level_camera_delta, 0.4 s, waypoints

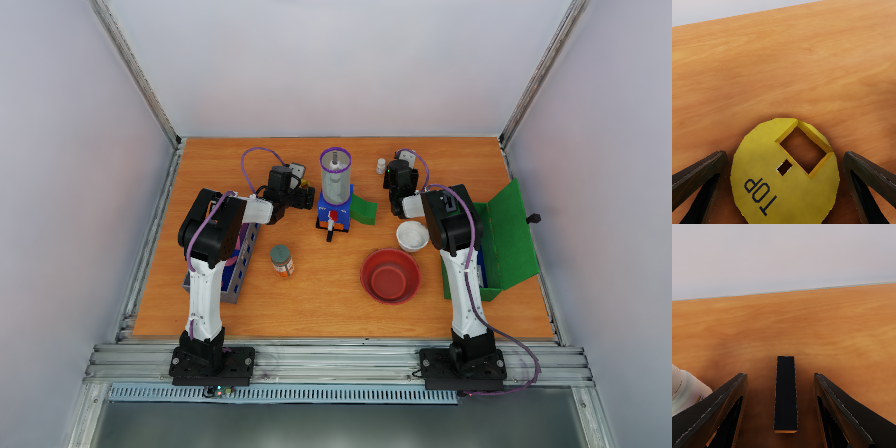R 201 942 760, 17 42 89, 98 0 -19, 49. L -131 944 687, 26 62 74, 95 -1 -33, 90. Camera 966, -1 86 51, 100 1 0

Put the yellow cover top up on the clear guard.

R500500500500500500482 L500500500500500500482
